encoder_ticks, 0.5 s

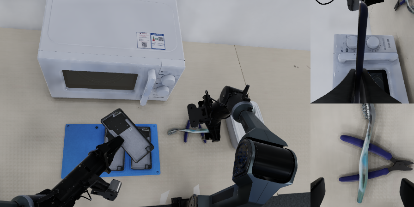R joints -15 96 -54 3 51 -109, 277 -373 89, 0 1 -100, 100 3 0, 89. L joints -82 97 -30 -43 -61 108, 186 -63 209, 70 -70 -15, -10 11 -99, 6. Camera -5 -10 867, 41 -22 -88, -8 -98 21
1875,3143,1439,2078,2626,804,89,1115,3154,1707,1557,1359,3279,6

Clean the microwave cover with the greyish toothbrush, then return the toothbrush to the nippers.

1890,3134,1584,2066,2387,831,31,1114,3154,1707,1556,1359,3279,0
